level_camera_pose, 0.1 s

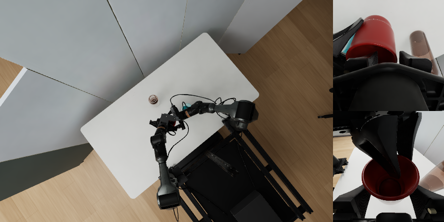R 18 1019 14, -80 48 -37, -42 1 91, 78. L -8 973 24, 14 88 45, -97 2 26, 39. Camera 1164, 0 100 8, 100 0 0
R504755253420548463458501591078 L498743256514588545403502526039

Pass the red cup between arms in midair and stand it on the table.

R504753252420546461457501590036 L497743256513588546404501527040
